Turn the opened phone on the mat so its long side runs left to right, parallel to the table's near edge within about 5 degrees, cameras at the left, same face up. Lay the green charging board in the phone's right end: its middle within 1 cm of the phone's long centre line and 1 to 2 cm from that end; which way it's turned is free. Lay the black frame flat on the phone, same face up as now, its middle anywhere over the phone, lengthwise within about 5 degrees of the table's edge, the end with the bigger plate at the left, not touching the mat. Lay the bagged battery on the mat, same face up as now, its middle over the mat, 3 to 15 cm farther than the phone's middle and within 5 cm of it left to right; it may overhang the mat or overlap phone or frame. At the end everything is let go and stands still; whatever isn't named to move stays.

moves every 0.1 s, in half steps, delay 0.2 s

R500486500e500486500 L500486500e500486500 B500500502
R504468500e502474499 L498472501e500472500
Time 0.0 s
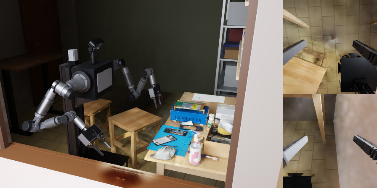C520 R445729613569565470463496407093e326703647 L537727793523597488460499408092e487709822 E500541

R504458500e502466499 L498464501e500464500
R503460501e502464499 L500464500e500464500
R503460501e500464500 L500462500e502464499
R503460501e500464500 L500462500e502464499
R503460501e500464500 L498464501e500464500
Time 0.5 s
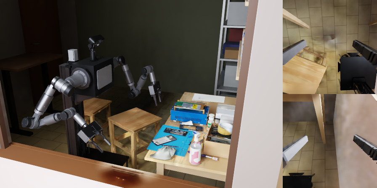C520 R445723613569565470463496407093e326697647 L536721793523597489460499408092e487703822 E500541

R502460499e500464500 L498464501e500464500
R502460499e500464500 L500462500e502464499
R501462502e500464500 L500462500e502464499
R501462502e500464500 L500464500e502464499
R500464500e500464500 L500464500e500464500
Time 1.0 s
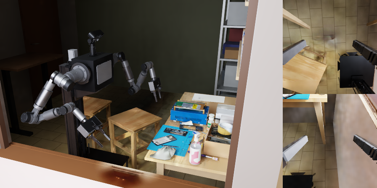C520 R445714613569565470463496407093e326688647 L536712793523597489460499408092e487694822 E500541

R502462499e500464500 L498464501e500464500
R502462499e502464499 L498464501e500464500
R502462499e500464500 L500462500e502464499
R501462502e500464500 L500462500e502462499
R501462502e500464500 L498464501e500464500
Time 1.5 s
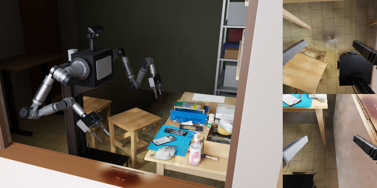C520 R445705613569565470463496407093e326680647 L536703793523597489460499408092e487686822 E500541

R502476499e502480499 L498478501e499478498
R502490499e502492499 L500492500e499492498
Re500500500 Le502498499
Re500500500 Le500498500
Re500500500 Le500498500
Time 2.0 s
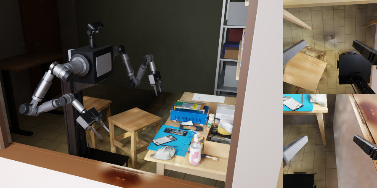C520 R445700613570565470463496407093e326674646 L536698793523597488460499408092e487681822 E500541

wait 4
B502499506
B504499512
B505499516
B506498519
B507498520
B507498520
B507498520
B507498520
